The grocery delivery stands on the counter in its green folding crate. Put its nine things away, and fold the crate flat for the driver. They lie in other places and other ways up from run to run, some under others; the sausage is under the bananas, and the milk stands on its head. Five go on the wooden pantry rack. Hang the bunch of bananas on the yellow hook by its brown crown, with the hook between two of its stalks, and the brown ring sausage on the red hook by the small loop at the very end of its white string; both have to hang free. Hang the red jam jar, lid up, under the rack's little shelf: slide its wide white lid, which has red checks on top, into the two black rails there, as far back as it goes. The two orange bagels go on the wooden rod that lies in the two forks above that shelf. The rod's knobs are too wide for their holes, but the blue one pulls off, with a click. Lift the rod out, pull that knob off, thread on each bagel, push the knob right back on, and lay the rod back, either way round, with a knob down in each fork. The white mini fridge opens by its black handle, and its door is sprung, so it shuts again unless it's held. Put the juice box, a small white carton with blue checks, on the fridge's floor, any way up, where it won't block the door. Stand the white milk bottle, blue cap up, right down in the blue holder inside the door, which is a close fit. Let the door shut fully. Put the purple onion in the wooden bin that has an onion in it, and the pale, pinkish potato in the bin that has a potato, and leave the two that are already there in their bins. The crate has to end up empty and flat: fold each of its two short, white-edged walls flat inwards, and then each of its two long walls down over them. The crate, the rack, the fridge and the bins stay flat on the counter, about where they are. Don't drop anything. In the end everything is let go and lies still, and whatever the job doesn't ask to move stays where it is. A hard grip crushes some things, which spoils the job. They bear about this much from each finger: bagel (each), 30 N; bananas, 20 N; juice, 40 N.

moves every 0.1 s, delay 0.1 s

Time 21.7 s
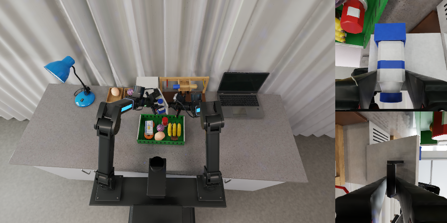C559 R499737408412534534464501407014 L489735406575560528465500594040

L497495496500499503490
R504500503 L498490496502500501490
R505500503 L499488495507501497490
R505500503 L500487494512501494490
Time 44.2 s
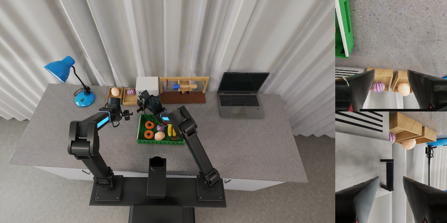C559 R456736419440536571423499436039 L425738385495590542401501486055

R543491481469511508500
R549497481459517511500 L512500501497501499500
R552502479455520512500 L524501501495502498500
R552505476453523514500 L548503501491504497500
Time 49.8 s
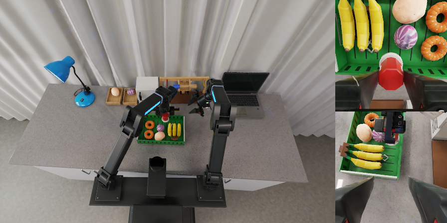C559 R528727391438578497494499600055 L493744389505600500400505500038

R463486503 L501476504497493463490
R457486503 L505480507499494457490
R456488504 L508479508503497455490
R457491505 L509480507506500455490
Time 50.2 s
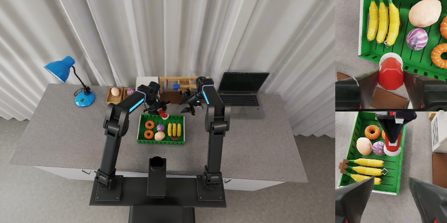C559 R514724391439579496493500600055 L490736389546589499412546488038

R458493505 L509479508508502456490
R469494504 L507481507508503465490
R479496504 L506483504507504474490
R492497504 L507486502506504485490
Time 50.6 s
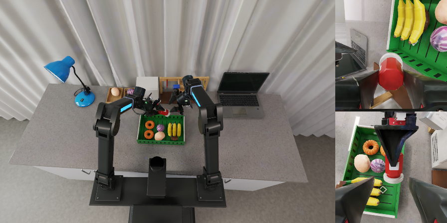C559 R499722391438579495493500600055 L490733391580560504441580491038

R498497504 L506489501504503492490
R500497503 L504492500502502495490
R501498502 L504494499501502496490
R500498502 L504494499501501496490
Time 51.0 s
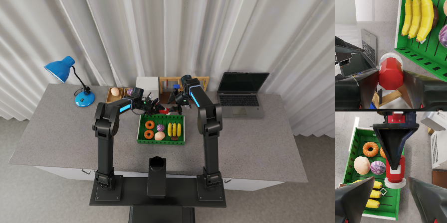C559 R498722391439579496494500600055 L491731392584553505447584495038

R500498502 L503494499501501497490
L503495499
L502496499
L502497499
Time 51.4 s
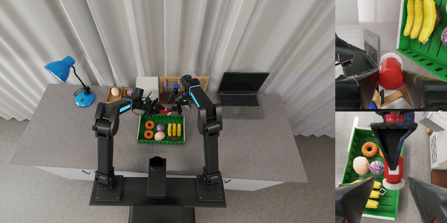C559 R498722391439579496494500600055 L492730392585552505449586496038

L501498500
hold
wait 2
R497504500500499501500
R493507501
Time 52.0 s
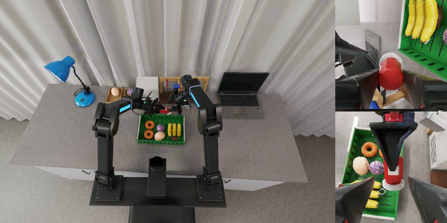C559 R498722392439579497494499600055 L492730392586551505449586496038

R486515501500499502500
R480523499499498502500
R482523499
R486518499
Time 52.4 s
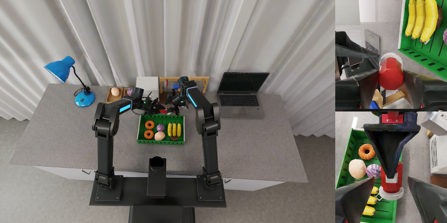C559 R494726392438578497492498600055 L492730392586551505449586496038

R491512499
R494509499
R497507498
R499506498
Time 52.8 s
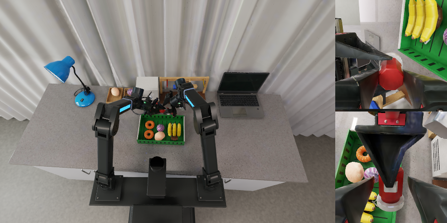C559 R491729392437578497492497600055 L492730392586551505449586496038

R499505497
R499505498
R499504498498500500460
R499503498499500500460
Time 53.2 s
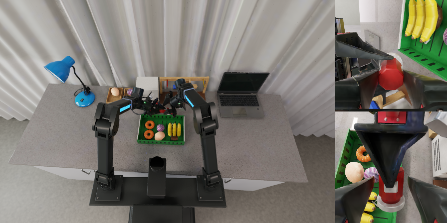C559 R491730392437578497492498600049 L492730392586551505449586496038

R499501498499500501460
R499501499500500501462
R499500499500500500462
R499500499500500500462
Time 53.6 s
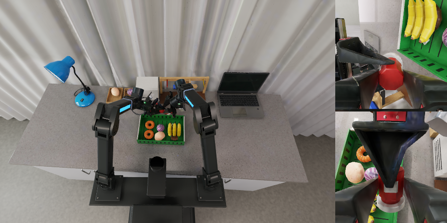C559 R491731392437578496493498600038 L492730391586552505449586496038

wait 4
L501499500500500499516
L501499500500501499516
L500499500500501499513
R501498502 L499503500
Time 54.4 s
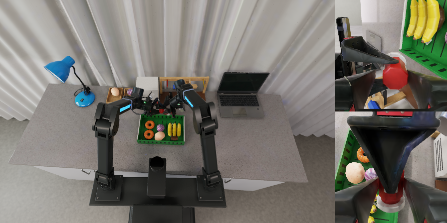C559 R490731392437578496492499600038 L492729391587550504450587496052

R501498502 L499503500
R501499502 L499503500
R501499502 L499503500
L495501500
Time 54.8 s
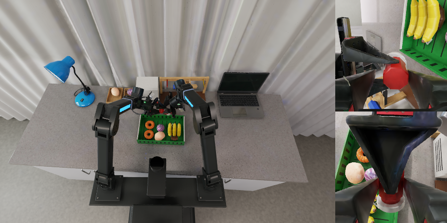C559 R490731392437578496492498600038 L492729392587550504450587497053

L491498499
R505501504509495500490 L479491499
R511502508518490499490 L470483498
R522505517536481495490 L472483498
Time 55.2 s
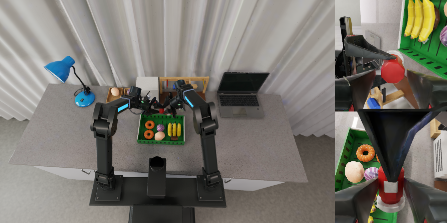C559 R491732392437578498489494599038 L487727391586551504450586496053

R530506525550475492490 L478487497
R534508530557472486490 L491494495
R534508532559472483490 L497497497
R534507533559473478490 L500498499
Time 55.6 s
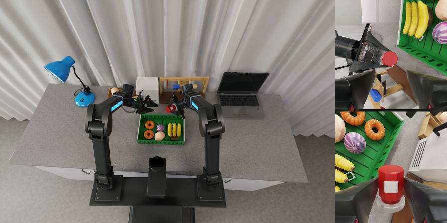C559 R502736398441578523460447575038 L480723391586551504450586496053

R533506533559474474490 L500498499
R534506533557476469490
R535504534557479466490
R535506534554482462490
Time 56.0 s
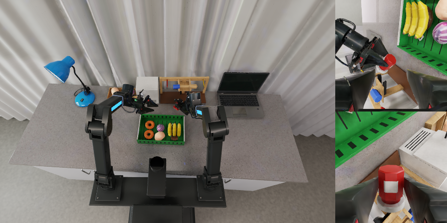C559 R514741407450567555425435513038 L480723391586551504450586496053

R535508531552485460490
R528505530542490465490
R521501529533494472490
R510497527520497484490
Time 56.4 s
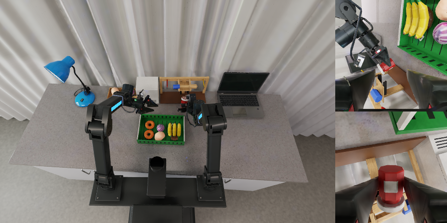C559 R526748417463550578407476472038 L480723391586551504450586496053

R503496524511499493490
R500495516506500498490
R501497509504501499490
R501498505
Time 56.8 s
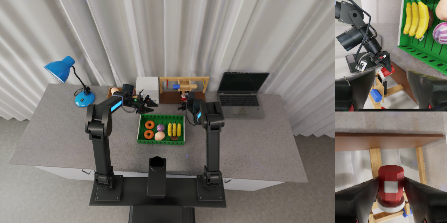C559 R527749424465544583406488467038 L480723391586551504450586496053

R501497504
R501496503
R500495502
R500495502
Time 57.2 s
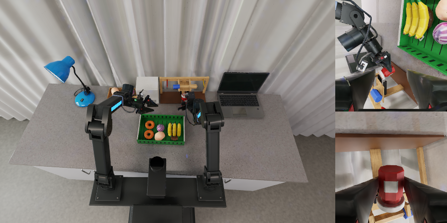C559 R527749424465544583406488467038 L480723391586551504450586496053

R500497502
hold
hold
hold
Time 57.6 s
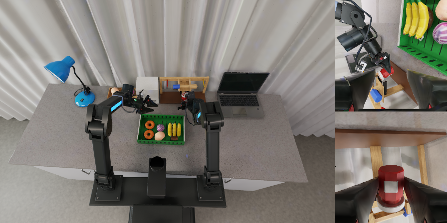C559 R527748425466542584406489467038 L480723391586551504450586496053

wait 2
R500500501499500500490
R499501503
R499502504
R498501505
R499501506501500499490
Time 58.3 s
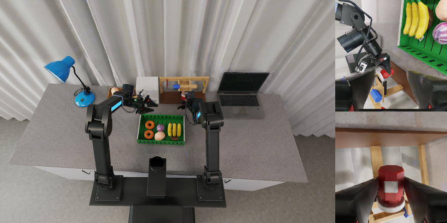C559 R527748426466542584406489468038 L480723391586551504450586496053

R499501505
R500500504502500500490
R500500503
hold
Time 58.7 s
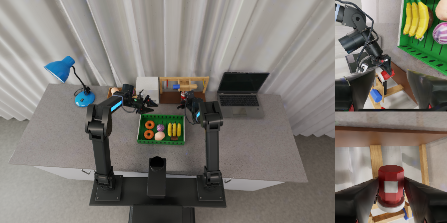C559 R526748427466541585406490467038 L480723391586551504450586496053

hold
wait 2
R501501502502500500490
R501501503504500500490
R500501506509500500490
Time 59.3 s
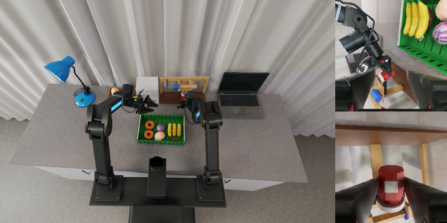C559 R526748428466539586406491467038 L480723391586551504450586496053

R500502508512500500490
R501502510513500500490
R501501510512500500490
R501501510510500499490
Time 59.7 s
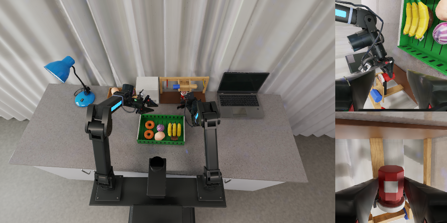C559 R526749432466526590406496466038 L480723391586551504450586496053

R500501511508500499490
R500501512505500500490
R501500513
R501500512
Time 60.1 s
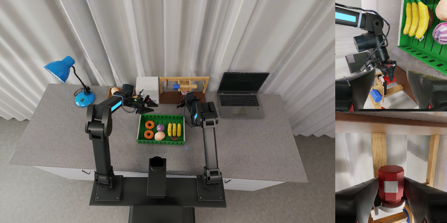C559 R526749436466517593406499466038 L480723391586551504450586496053

R500501510
R500501506
R499501504
R499501502
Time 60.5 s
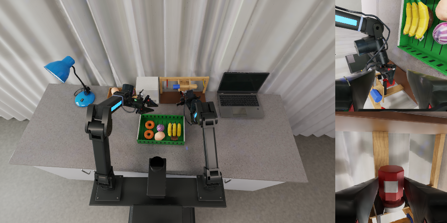C559 R526749440466516593406500466038 L480723391586551504450586496053

hold
R500501501500500500514
R500501501500500500512
R500500500500500500510
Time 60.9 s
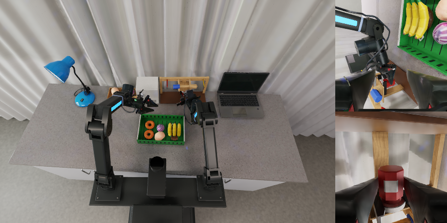C559 R526749440465516592406500465043 L480723391586551504450586496053

R500503498
R500503498
R500502499
hold
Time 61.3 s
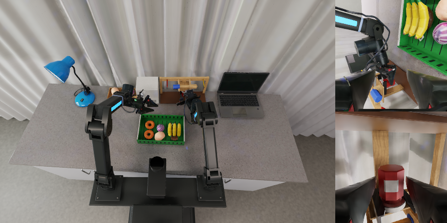C559 R526749440465516592406500465048 L480723391586551504450586496053

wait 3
R501500495
R503499490
R508494478500500498500
R511486469501500496500
R508483463500496483500
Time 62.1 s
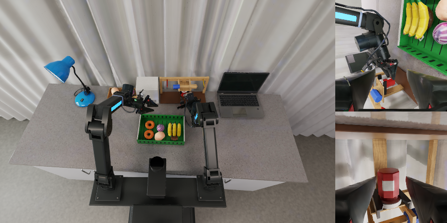C559 R528751433466520592406499465048 L480723391586551504450586496053

R501484459498492471500
R494486458495486461500
R491491456493482455500
R490496454492477453519
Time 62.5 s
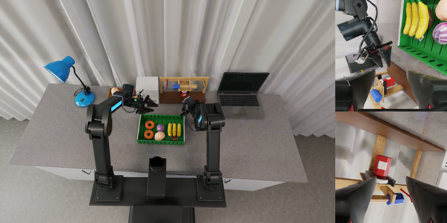C559 R529745417466537587417531454048 L480723391586551504450586496053

R491499453491474453519
R492501452491470454511
R492500450490466455500
R492501449489462457500
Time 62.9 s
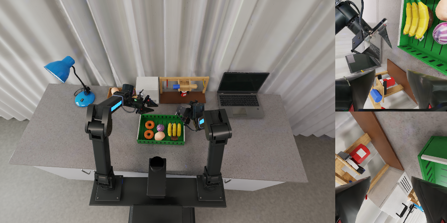C559 R525743400468564570466561428067 L480723391586551504450586496053

R493501448489459459500
R493501448489456462500
R493499448488453464500
R493499448486450468500
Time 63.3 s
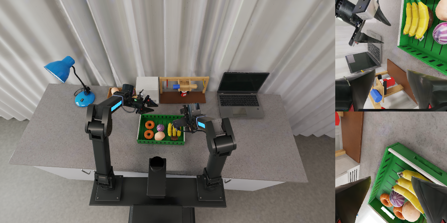C559 R522743381477586544537550422067 L480723391586551504450586496053

R494499447485449470500
R494499446484447473500
R495498446482446476500
R498497458485457483500
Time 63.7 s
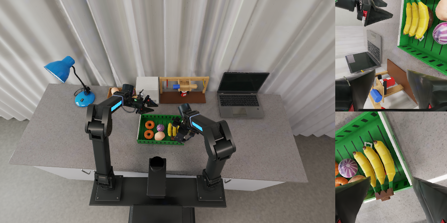C559 R519742363491598517591515460067 L480723391586551504450586496053

R500497467487468488500
R501498481492483494500
R501498490496492497500
R502498496498498499500
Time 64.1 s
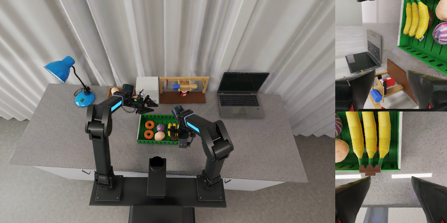C559 R518742354501600504600500494067 L480723391586551504450586496053

R502498496
R501498496
R501497496
R501498497
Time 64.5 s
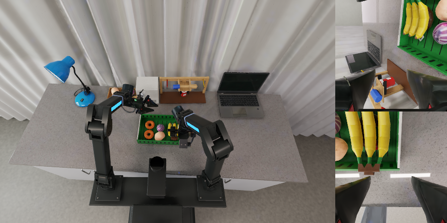C559 R518742354501600503600499495067 L480723391586551504450586496053

R500498498
hold
hold
hold
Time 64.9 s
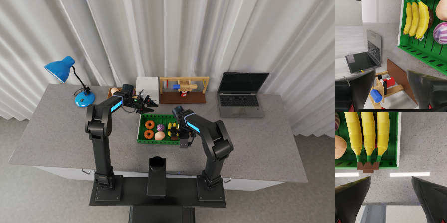C559 R519742353502600502600498495067 L480723391586551504450586496053

hold
R493500501
R486500501
R476504501
R471508500
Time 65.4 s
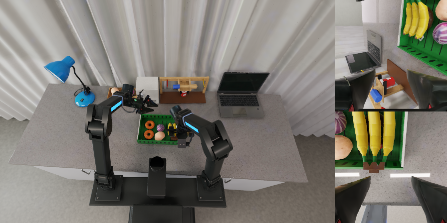C559 R515741354501600503600499497067 L480723391586551504450586496053

R477513499
R486517500500502501500
R494520501
R497521501
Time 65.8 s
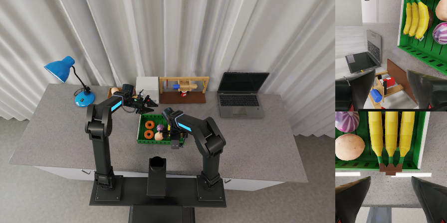C559 R507746353501600502600499496067 L480723391586551504450586496053

R499519501
R499517500
R499512500
R499509500
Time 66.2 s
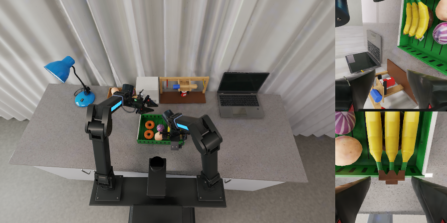C559 R507752354500600502600500496067 L480723391586551504450586496053

R500506499
R500504498
R500503498499501500493
R500503499499501500493
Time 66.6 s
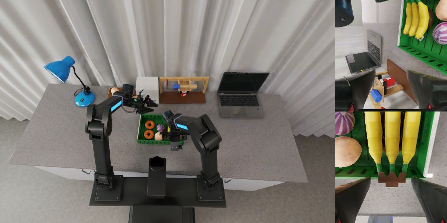C559 R507753354500600503600500496066 L480723391586551504450586496053

R500503499499500499486
R500502499499500499486
R500501499500500500486
R501501499500500500486
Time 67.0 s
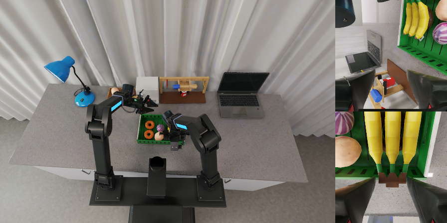C559 R507753354500600502600500496049 L480723391586551504450586496053

R500501500500500500486
R500500501500500500486
R500500500500500500493
R500500500500500500493
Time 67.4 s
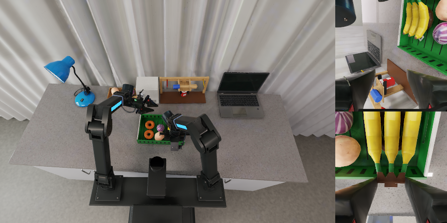C559 R507753353500600502600500496043 L480723391586551504450586496053

R500500501500500500493
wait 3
R500495500
R500490500
R500473500
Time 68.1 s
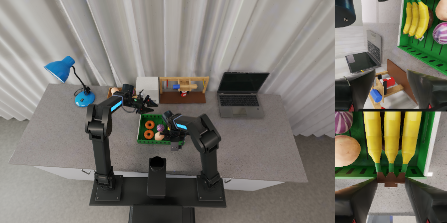C559 R507753353501600501600499496043 L480723391586551504450586496053

R500457501
R502447503502503501490
R505445502501505501490
R513459511504518503490
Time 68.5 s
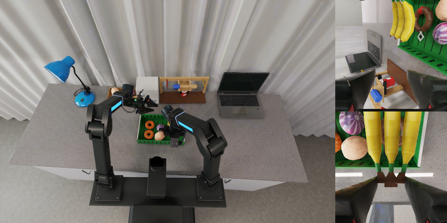C559 R506737355499600503600501494043 L480723391586551504450586496053

R520473521506530506490
R526485531509540510490
R526488538511544513490
R524490542512546516490
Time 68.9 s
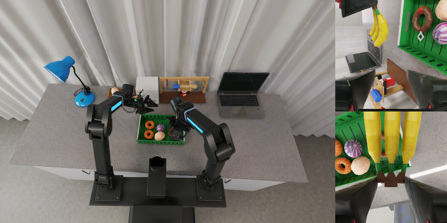C559 R515728362494599511590510457042 L480723391586551504450586496053

R524490542512546517490
R524490542512545519490
R525489542512545520490
R524489543512544521490
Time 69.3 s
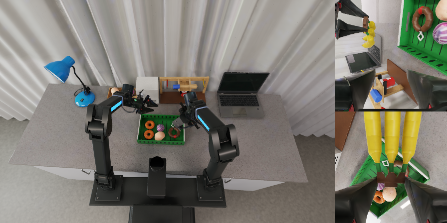C559 R525727377487595529547532418042 L480723391586551504450586496053

R524489544513543522490
R525490545513542524490
R526490544513541525490
R526489545513540527490
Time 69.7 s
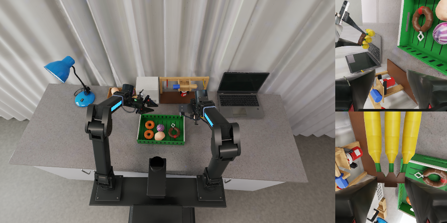C559 R535725391486586549488547413042 L480723391586551504450586496053

R526489545514538528490
R526488545515537529490
R526486546516536529490
R526486546517534530490
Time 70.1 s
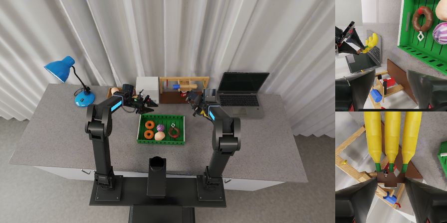C559 R546725406488575565434543438042 L480723391586551504450586496053

R527485546518533530490
R528483546520531531490
R529483546520530531490
R524483537518523524490
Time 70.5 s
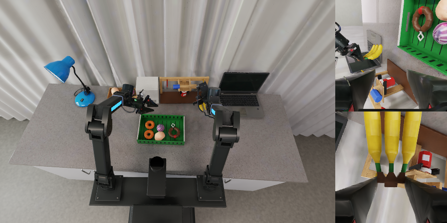C559 R555726420494560580404519479042 L480723391586551504450586496053

R518483527515517518490
R509484517511509509490
R504485511508504503490
R502486507506501500490
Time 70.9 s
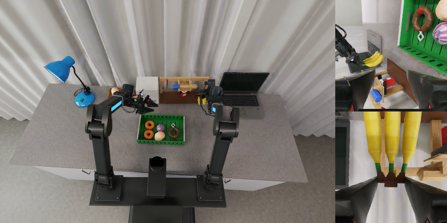C559 R561725427500551586400501499042 L480723391586551504450586496053

R502487507505501500490
R502487507505501500490
R501490505504500499490
R501495502
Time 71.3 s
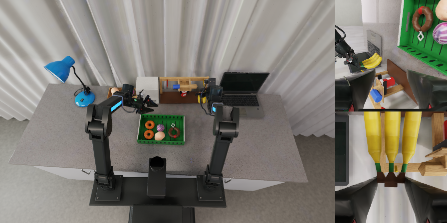C559 R561723428500548588400500500042 L480723391586551504450586496053

R501498501
hold
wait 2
R500499505
R500499510
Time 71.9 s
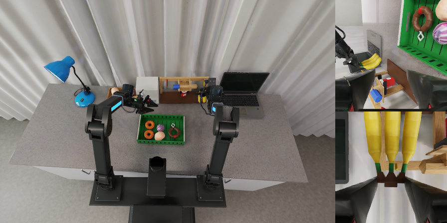C559 R561722429500547588400500500042 L480723391586551504450586496053

R501502517500498499490
R501506521498497499490
R499509520498497500490
R498511518
